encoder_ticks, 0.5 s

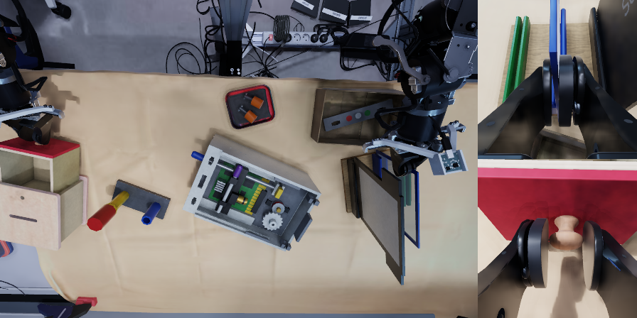R joints -27 48 5 79 54 1 3, 273 -441 61, 87 -19 -45, -21 -98 0, 23. L joints 17 -34 -4 111 -29 21 23, 317 317 112, 91 23 -35, 24 -97 0, 3. Camera 148 1 553, 32 -1 -95, -1 100 -2
1744,2593,2107,2950,2664,2057,2082,23,2245,1662,2001,3307,1715,2292,2310,3

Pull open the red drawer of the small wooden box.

1742,2594,2110,2953,2664,2055,2070,40,2247,1662,2001,3306,1716,2291,2302,26
